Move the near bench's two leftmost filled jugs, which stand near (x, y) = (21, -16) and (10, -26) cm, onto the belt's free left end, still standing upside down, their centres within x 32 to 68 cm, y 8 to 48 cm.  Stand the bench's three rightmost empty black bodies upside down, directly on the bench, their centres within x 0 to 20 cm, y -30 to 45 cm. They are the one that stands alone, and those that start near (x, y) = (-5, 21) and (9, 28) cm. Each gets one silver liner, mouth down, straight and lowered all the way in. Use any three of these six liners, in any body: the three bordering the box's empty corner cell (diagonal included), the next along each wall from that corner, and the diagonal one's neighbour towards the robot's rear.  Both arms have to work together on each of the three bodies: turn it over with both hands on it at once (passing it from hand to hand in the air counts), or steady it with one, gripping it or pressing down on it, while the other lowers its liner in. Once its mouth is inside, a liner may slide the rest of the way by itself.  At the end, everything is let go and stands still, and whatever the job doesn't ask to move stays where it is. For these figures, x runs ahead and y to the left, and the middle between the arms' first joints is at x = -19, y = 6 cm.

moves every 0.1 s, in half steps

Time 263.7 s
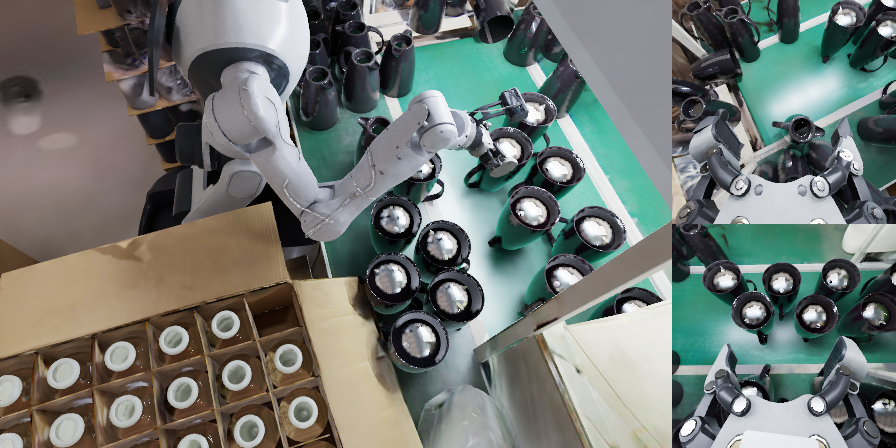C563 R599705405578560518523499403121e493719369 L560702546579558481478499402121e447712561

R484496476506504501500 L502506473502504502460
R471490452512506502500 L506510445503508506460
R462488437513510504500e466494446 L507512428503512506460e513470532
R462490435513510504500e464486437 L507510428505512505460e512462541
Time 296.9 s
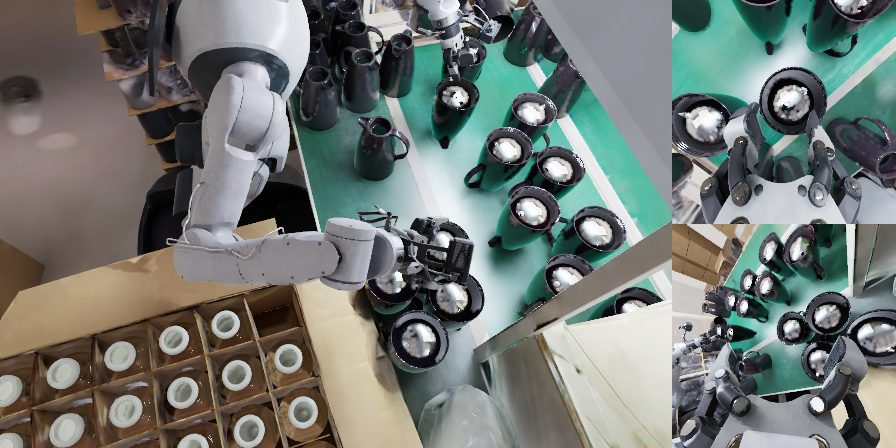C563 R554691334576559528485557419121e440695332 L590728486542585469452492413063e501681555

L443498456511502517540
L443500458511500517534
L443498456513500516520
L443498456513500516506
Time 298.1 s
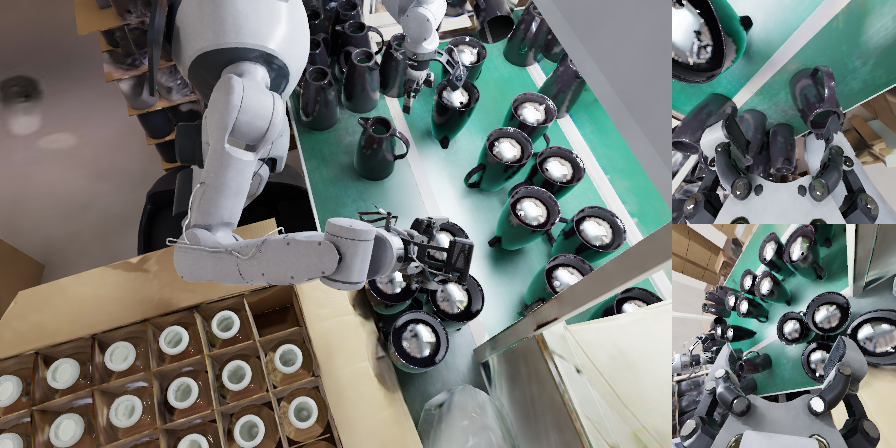C563 R554691334576559528485557419121e440695332 L553730461505600491457494410103e514668536

L448500461513500516500e519446453
L450500463514500514500
L448502463514498514500
L468502478507500509500
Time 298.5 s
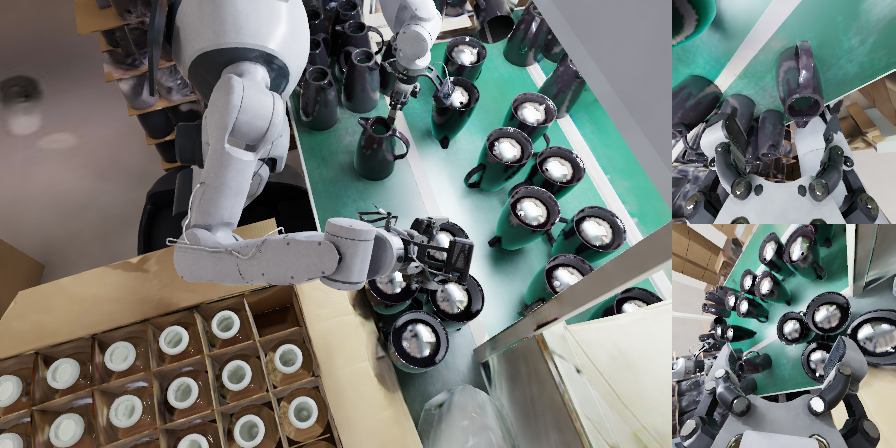C563 R554691334576559528485557419121e440695332 L542730454494600500458497409103e517661527

L475506483507500507500
L471510482507498509500e505474469
L466510477507500509500e505474465
L486506490505500503500
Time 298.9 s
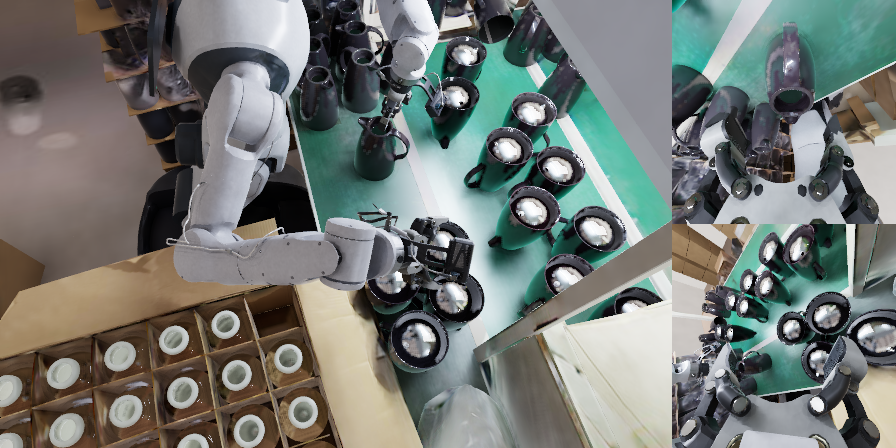C563 R554691334576559528485557419121e440695332 L536732450487599504458498409103e518657521

L491510493502500502500
L491514495502498502500e500484488
L487516494e500480486
L496512499504500501500
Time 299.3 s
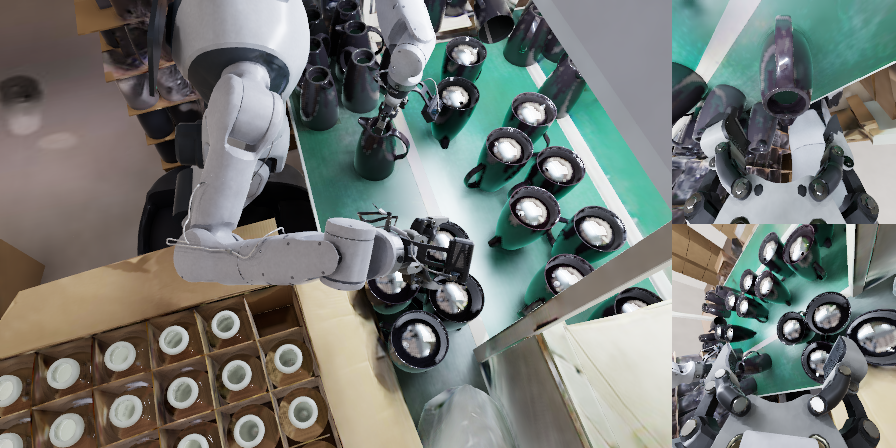C563 R554691334576559528485557419121e440695332 L534734449486599504459498409103e518655519

L496510499
L493508497
L491508497e499478490
L491510497500500502500e498472486
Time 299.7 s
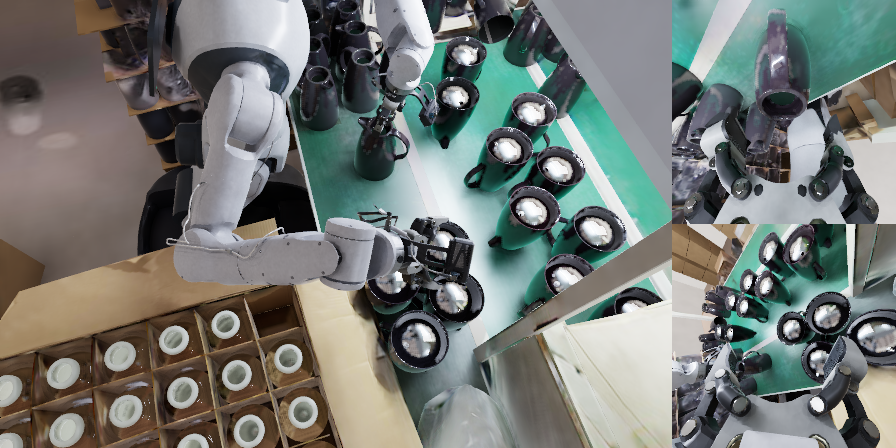C563 R554691334576559528485557419121e440695332 L532736448484599505459498409103e518654517

L498506502
hold
hold
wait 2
L500504500
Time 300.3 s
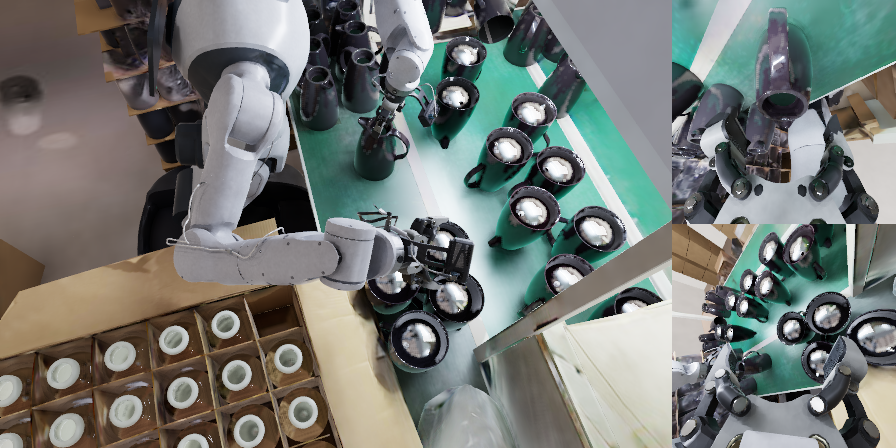C563 R554691334576559528485557419121e440695332 L533737449484599506459499409103e518652516

L500510500
L498512500
L498514500e498482488
L498514500e498476486
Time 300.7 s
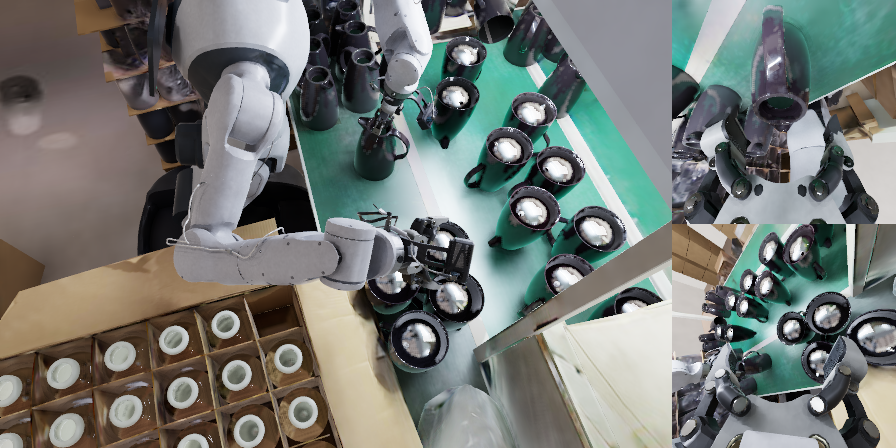C563 R554691334576559528485557419121e440695332 L532739448483598505459498409103e518651515

L503510506
L503510504
L500512500
L498514500e499492490
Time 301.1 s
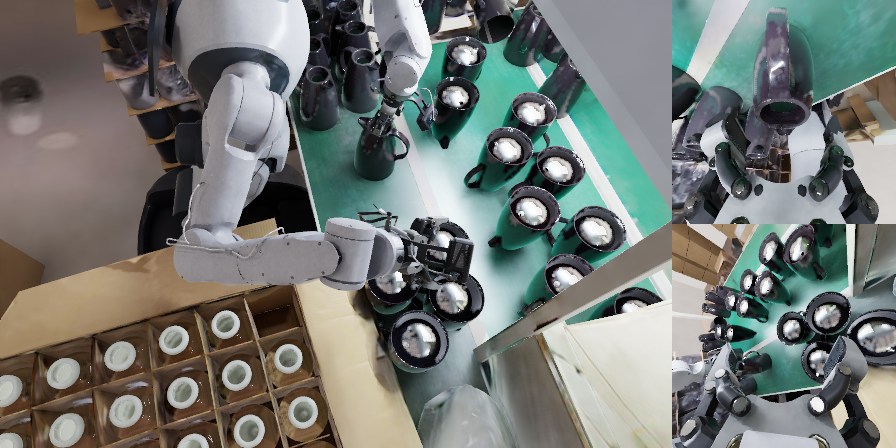C563 R554691334576559528485557419121e440695332 L532741449484599506459499409103e518650514

L498514500e498488488
L501510504
L500510502
L498512500
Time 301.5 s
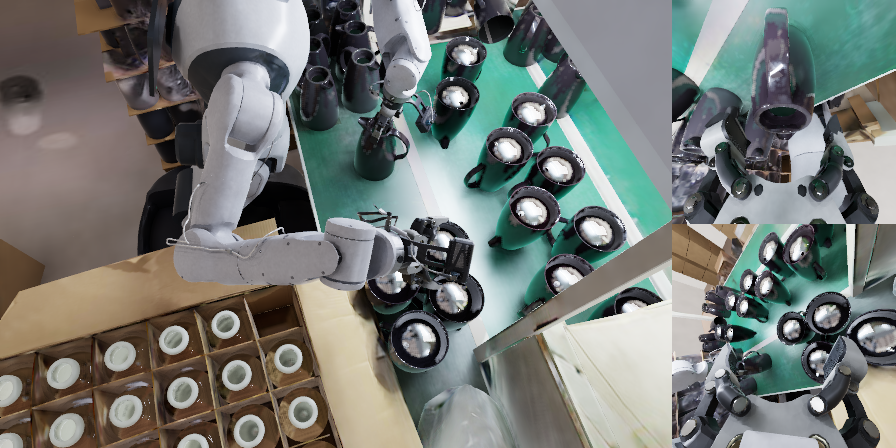C563 R554691334576559528485557419121e440695332 L532743449484599506459499409103e518649513

L498514500
L498514500
L498512500e499496490
L498514500e499494490
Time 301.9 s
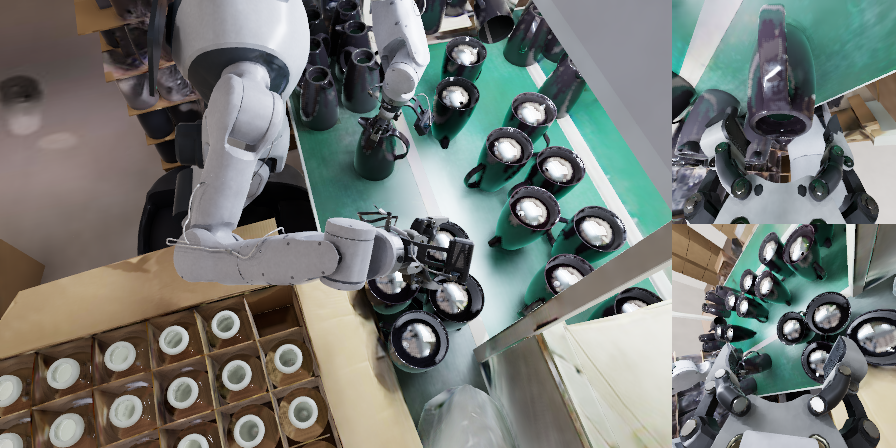C563 R554691334576559528485557419121e440695332 L531746449484599506459498409103e518649512

L503512504
L500510502
L498512500
L498514500
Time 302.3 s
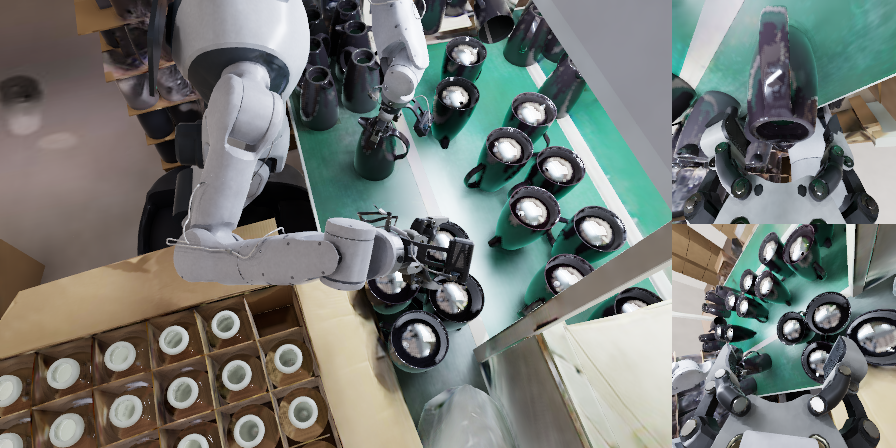C563 R554691334576559528485557419121e440695332 L531748449484599506459499409103e518649512

L498510500
L500504500
Le499492492
Le499492492
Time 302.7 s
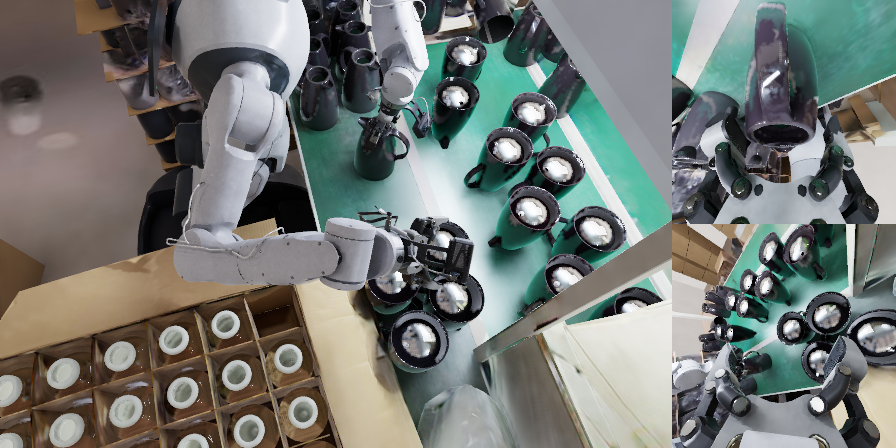C563 R554691334576559528485557419121e440695332 L531749449484599506459499409103e518649511

hold
hold
hold
hold
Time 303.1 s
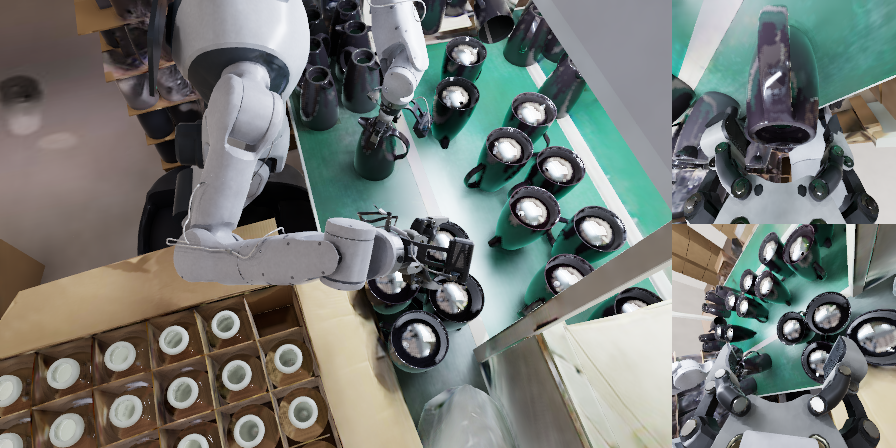C563 R554691334576559528485557419121e440695332 L531749449484599506459499409103e518649511

hold
hold
hold
hold
hold
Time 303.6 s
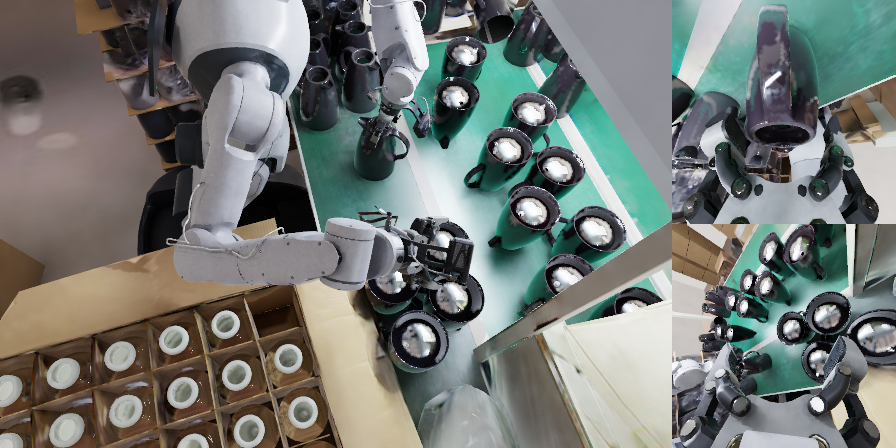C563 R554691334576559528485557419121e440695332 L531749449484599506459499409103e517649511

L500500500500500500460
L500500500500500500460
L500500500500500500460
L498500500500500500460
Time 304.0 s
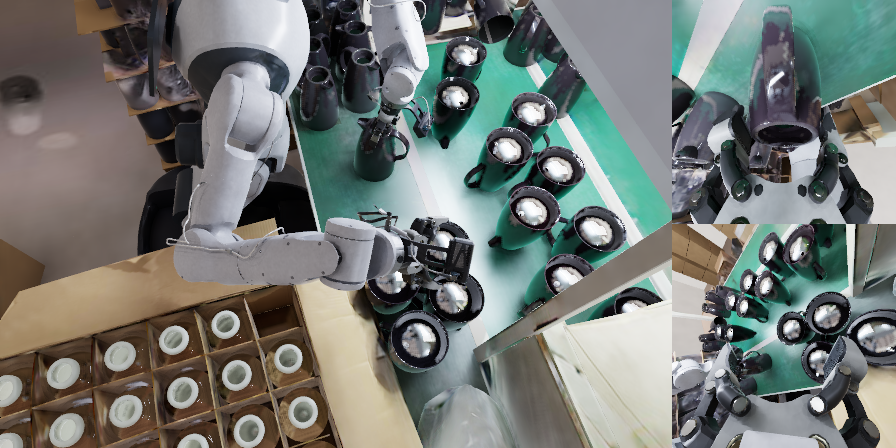C563 R554691334576559528485557419121e440695332 L531749449484599506459499409090e517649511

L498500500500500500460
L498500500500500500460
L505472505498500502490
L510444513494498503490
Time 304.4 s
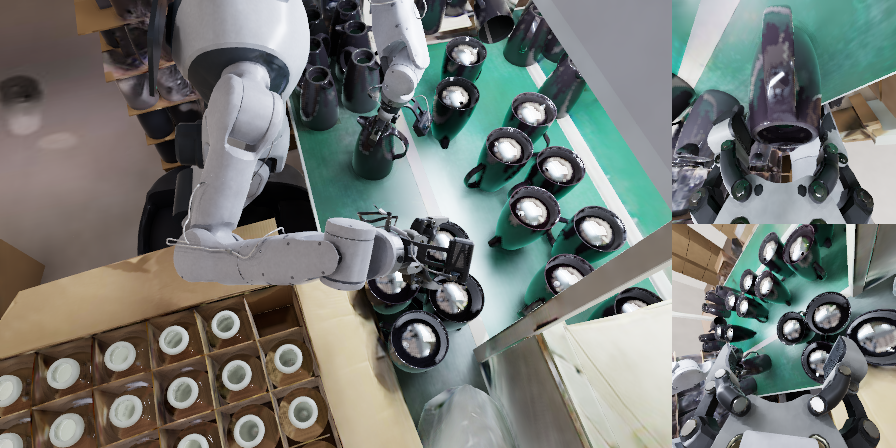C563 R554691334576559528485557419121e440695332 L531747450483598506459498409090e517648512

L521426517492498499490
L514446512
R498506529510492502460 L512450510482496503490
R497512559519482505460 L510444513467492507490
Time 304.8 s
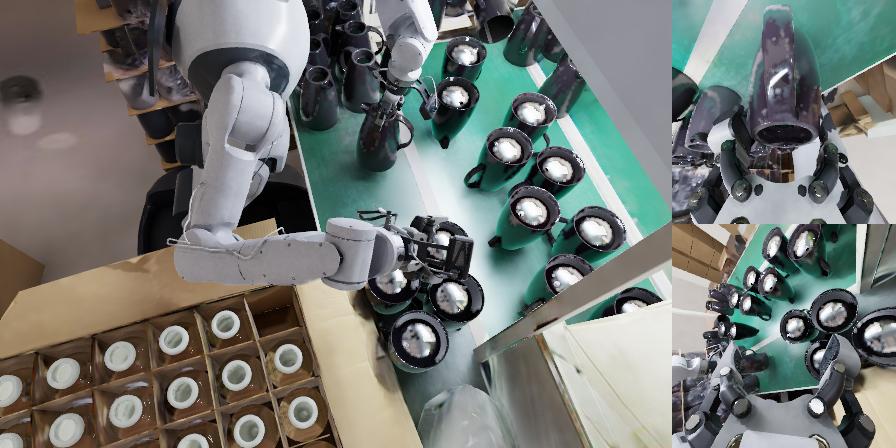C563 R554691336575559531487559420110e440695332 L533736452482598498460491409090e516642519

R497516571521478507460 L519444519460488506490
R498514571522478509460 L515452516460488506490
R497514571524476509460 L508460513461490508490
R496514569524476509472e508482489 L508460513463490508490
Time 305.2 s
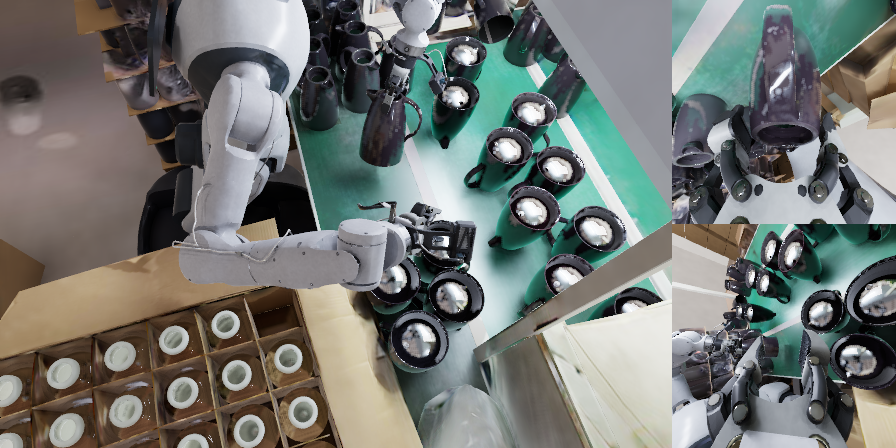C563 R552694353563555555497572431044e443694331 L536725455478592467469461413090e511644541

R498516569524476509488e508476487 L510460513462488506490
R496520569522476511500 L510460513460488506490e467542574
R496520569522476511500 L510462513461490508490e466546568
R496516569524476509500 L510464513461490508490
